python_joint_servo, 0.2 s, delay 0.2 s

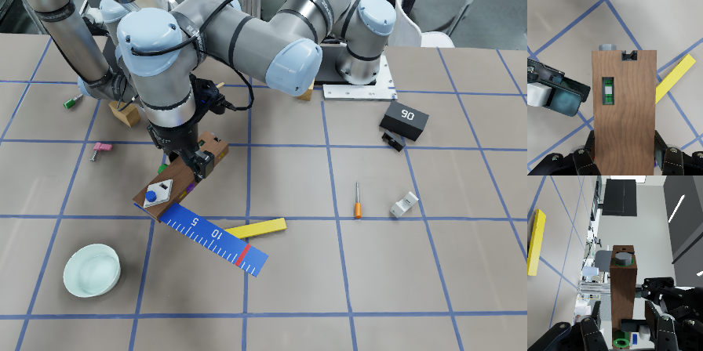R joints 80 -53 148 -273 -48 -96, 472 -139 225, 85 52 -4, 0 8 100, 53. L joints -122 -123 -64 -82 91 184, 542 -127 231, 2 -1 -100, 58 81 0, 63. Camera 891 -2 803, -51 5 -86, 1 100 5
right.servo_j([1.400, -0.931, 2.587, -4.761, -0.841, -1.668])
right.gripper.move(0.053)
left.servo_j([-2.138, -2.151, -1.116, -1.432, 1.587, 3.208])
left.gripper.move(0.063)

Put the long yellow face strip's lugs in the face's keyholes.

right.servo_j([1.387, -0.881, 2.545, -4.838, -0.815, -1.593])
right.gripper.move(0.054)
left.gripper.move(0.023)
